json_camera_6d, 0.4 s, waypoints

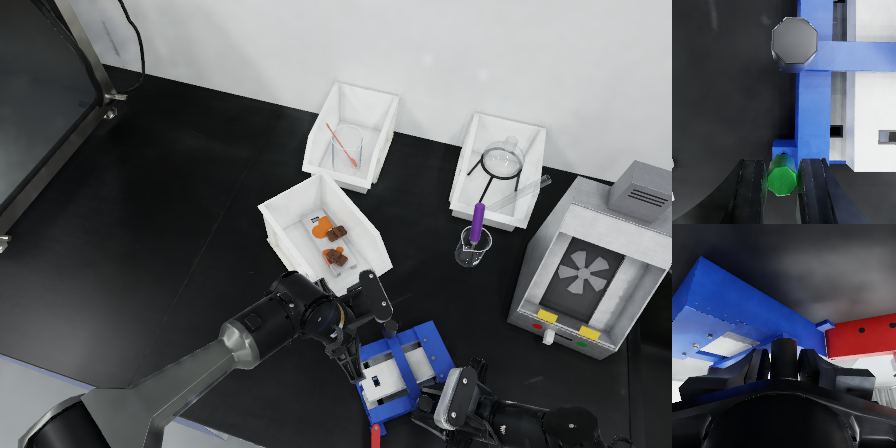R 137 277 682, -65 12 75, -42 77 -49, 22. L 23 182 724, 31 41 86, 35 79 -50, 13. Camera 790, 1 -54 -84
{"right": {"position": [0.137, 0.277, 0.682], "rotation": [0.632, 0.633, 0.447, -0.423, 0.765, -0.485], "gripper": 0.022}, "left": {"position": [0.023, 0.182, 0.724], "rotation": [0.887, -0.452, -0.101, 0.346, 0.793, -0.502], "gripper": 0.013}}

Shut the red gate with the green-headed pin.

{"right": {"position": [0.137, 0.277, 0.682], "rotation": [0.632, 0.633, 0.447, -0.423, 0.765, -0.485], "gripper": 0.000}, "left": {"position": [0.036, 0.193, 0.660], "rotation": [0.885, -0.452, -0.110, 0.345, 0.796, -0.497], "gripper": 0.000}}
